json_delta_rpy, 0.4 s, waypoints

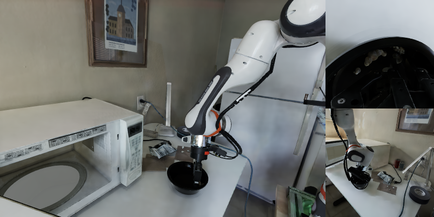R 404 19 28, -17 32 -93, -41 84 36, 19. Camera 197 563 522, 58 -77 -27, -79 -61 6

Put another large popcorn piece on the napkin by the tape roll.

{"arm": {"position": {"x": 4.0, "y": 2.9, "z": -8.4}, "rotation": {"roll": 0.2, "pitch": -0.3, "yaw": 0.3}}}
